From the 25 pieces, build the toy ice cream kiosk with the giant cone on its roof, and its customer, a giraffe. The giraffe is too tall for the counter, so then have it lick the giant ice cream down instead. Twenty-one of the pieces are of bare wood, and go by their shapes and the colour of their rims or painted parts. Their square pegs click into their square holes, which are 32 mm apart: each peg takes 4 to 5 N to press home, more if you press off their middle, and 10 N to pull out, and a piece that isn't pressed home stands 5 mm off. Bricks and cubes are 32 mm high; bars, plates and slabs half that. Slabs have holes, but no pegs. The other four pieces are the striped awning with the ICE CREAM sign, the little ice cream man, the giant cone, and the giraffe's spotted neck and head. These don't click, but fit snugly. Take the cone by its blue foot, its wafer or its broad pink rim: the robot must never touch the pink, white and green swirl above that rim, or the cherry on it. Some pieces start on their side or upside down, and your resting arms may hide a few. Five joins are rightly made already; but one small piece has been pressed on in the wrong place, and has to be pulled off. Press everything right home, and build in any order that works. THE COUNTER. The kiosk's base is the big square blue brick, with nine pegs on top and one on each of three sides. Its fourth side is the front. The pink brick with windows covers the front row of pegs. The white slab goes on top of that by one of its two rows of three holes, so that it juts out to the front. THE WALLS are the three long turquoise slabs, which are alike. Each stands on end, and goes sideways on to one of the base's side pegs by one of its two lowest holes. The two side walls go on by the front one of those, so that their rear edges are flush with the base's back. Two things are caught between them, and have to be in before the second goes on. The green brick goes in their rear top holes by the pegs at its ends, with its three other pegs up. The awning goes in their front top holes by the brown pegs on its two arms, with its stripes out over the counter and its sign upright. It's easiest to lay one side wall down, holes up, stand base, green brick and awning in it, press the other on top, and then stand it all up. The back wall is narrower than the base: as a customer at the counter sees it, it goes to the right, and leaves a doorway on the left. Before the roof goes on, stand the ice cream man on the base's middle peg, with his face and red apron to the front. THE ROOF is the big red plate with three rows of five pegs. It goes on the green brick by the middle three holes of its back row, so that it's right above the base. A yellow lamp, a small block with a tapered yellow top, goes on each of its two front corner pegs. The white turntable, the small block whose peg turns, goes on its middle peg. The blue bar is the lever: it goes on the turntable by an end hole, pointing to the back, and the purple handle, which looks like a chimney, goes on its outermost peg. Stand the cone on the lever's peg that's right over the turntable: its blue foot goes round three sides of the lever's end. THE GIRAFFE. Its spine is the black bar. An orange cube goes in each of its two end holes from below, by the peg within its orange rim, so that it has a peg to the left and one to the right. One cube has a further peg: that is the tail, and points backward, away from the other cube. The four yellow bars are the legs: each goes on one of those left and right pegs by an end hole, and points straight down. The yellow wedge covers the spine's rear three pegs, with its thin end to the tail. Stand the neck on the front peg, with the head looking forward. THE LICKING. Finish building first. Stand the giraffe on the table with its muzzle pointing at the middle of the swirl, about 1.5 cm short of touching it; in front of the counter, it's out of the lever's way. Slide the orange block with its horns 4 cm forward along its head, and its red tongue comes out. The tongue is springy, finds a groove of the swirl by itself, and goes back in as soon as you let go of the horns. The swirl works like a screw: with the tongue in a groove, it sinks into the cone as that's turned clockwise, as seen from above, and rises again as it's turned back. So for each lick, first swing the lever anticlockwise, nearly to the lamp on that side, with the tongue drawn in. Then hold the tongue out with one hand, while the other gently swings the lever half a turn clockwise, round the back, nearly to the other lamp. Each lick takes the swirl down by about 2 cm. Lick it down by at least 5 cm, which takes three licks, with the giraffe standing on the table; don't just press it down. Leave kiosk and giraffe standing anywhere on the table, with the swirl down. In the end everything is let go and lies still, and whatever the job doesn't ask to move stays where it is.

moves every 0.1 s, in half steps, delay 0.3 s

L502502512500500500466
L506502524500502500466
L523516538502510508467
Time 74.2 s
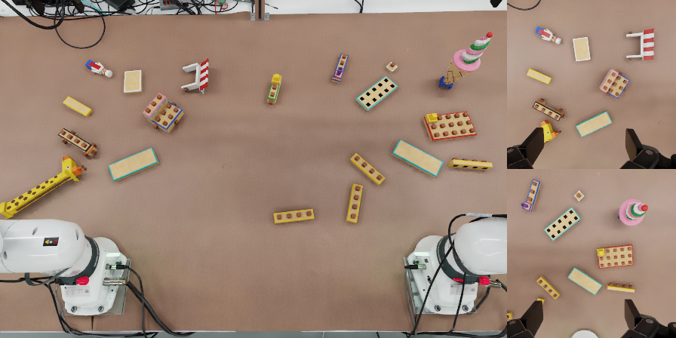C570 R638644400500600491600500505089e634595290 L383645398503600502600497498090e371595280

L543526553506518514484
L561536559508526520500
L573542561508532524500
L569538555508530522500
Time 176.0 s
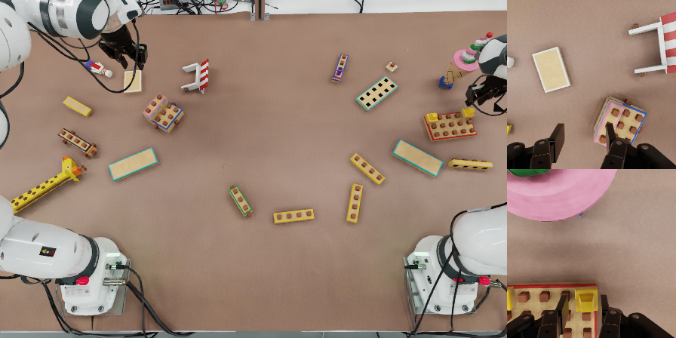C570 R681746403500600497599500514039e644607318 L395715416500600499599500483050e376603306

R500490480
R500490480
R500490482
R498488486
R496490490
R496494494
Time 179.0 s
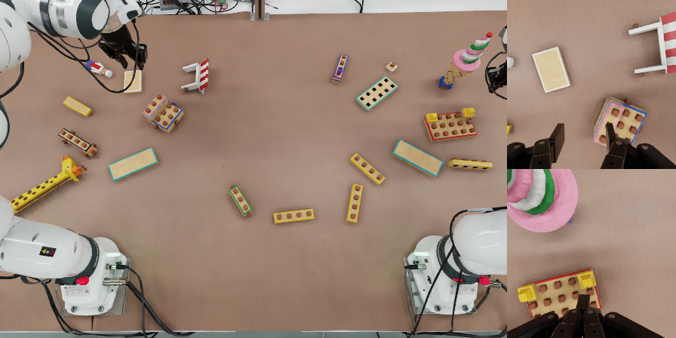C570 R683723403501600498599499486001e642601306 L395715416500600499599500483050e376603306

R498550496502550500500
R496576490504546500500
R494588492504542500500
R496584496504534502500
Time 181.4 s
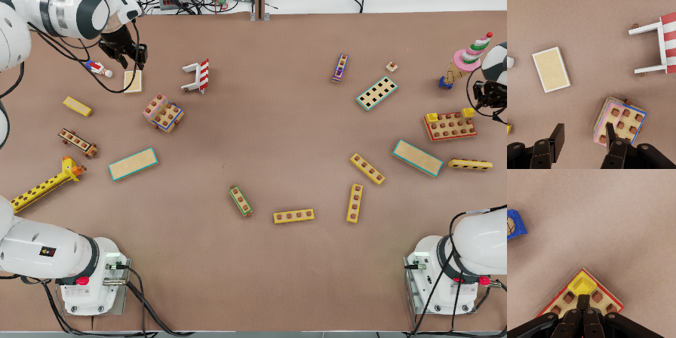C570 R682744397501600499579499439001e642604313 L395715416500600499599500483050e376603306

R500510514
R500510514
R502508512
R504504508
R504500506
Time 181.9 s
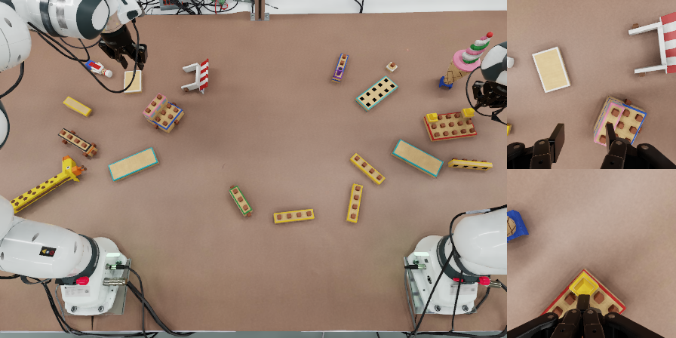C570 R681745398500600500579500439001e642604314 L395715416500600499599500483050e376603306

R504498504
R504498504
R504498504
R502498504
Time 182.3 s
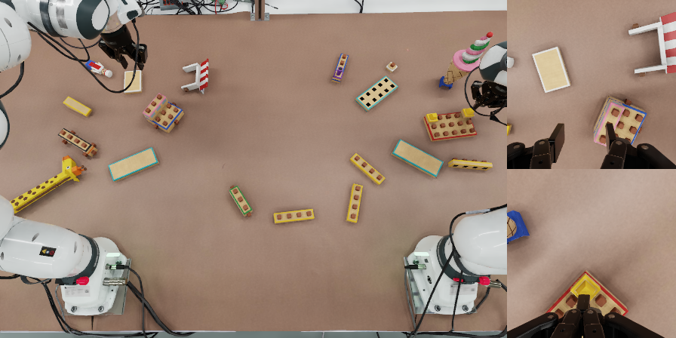C570 R681745399500600500579500439001e642605315 L395715416500600499599500483050e376603306

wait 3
R502508502
R502516500
R504522500
R504526500
R504522502
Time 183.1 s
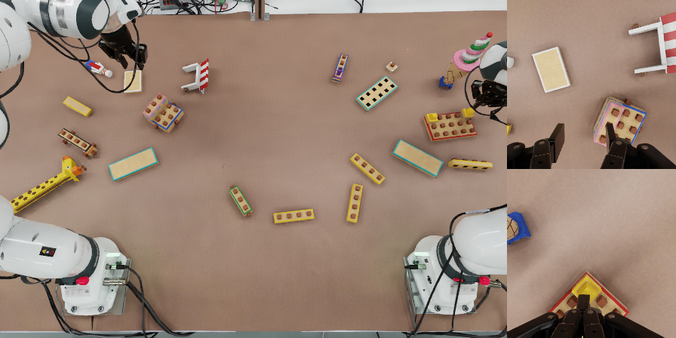C570 R681746399500600500580500440001e642605315 L395715416500600499599500483050e376603306

R504518502
R504514502
R504512502
R506514500
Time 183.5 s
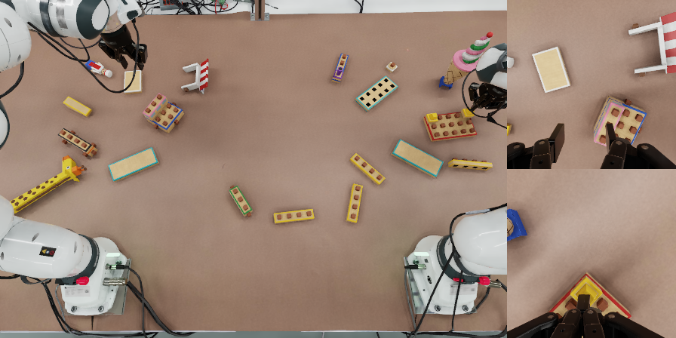C570 R681749399500600500580500440001e642606317 L395715416500600499599500483050e376603306

R506516498
R506522498
R506528498
R508528498
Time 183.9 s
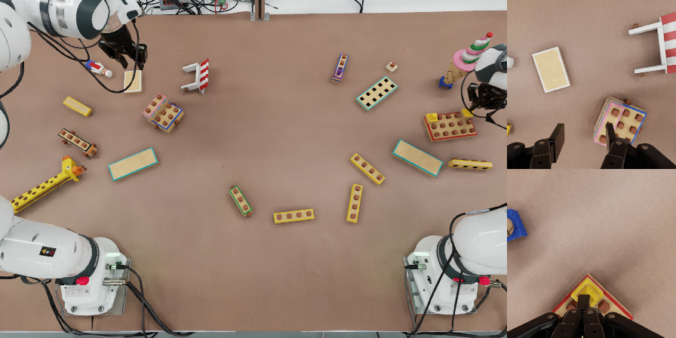C570 R681750399500600500580500440001e642607318 L395715416500600499599500483050e376603306

R508532498
R508536498
R508532498
R508536498
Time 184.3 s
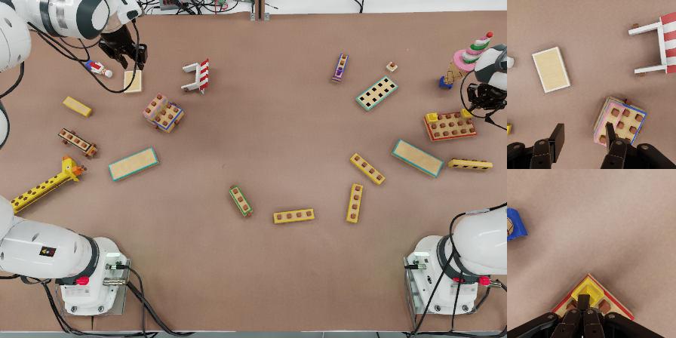C570 R681751399500600500580501440001e642607318 L395715416500600499599500483050e376603306

R508542498
R508542498
R508542498
R508542498
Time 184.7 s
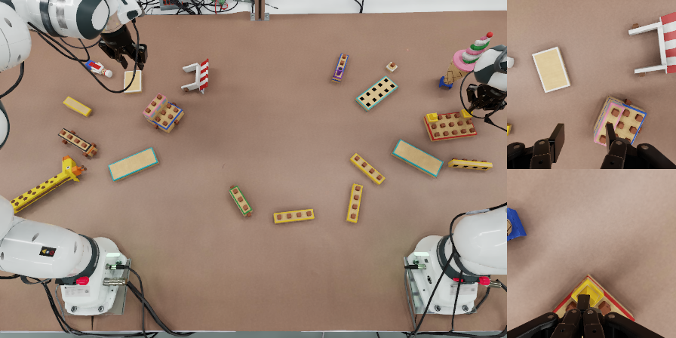C570 R681751399499600501580501440001e642607318 L395715416500600499599500483050e376603306

R508542498
R508542498
R508542498
R508542498
R508542498
R508542498
R508532498
R508522498
R508510498
R508500498
R508496498
R508492498
R506482496
R506472496
R506460492
R504446490
R504450484
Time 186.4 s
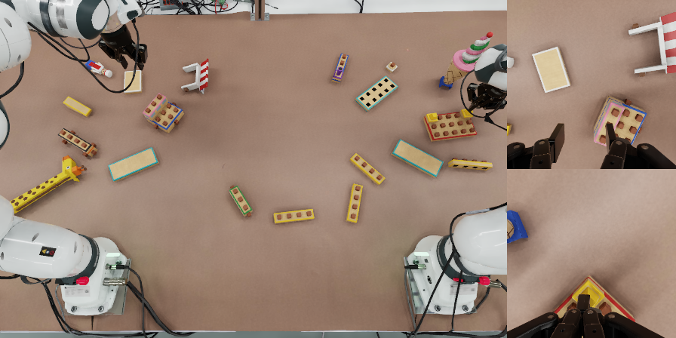C570 R681750400499600501580501440001e642607318 L395715416500600499599500483050e376603306

R504460482
R502472480
R502482478
R502486478
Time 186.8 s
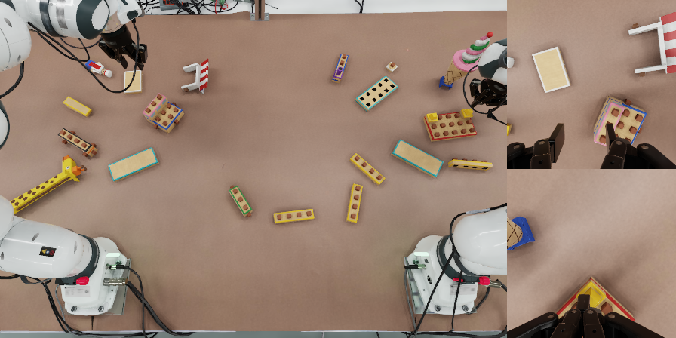C570 R681746402499600502580502440001e642606317 L395715416500600499599500483050e376603306

R502486478
R502486478
R502486478
R502486482
R498488486
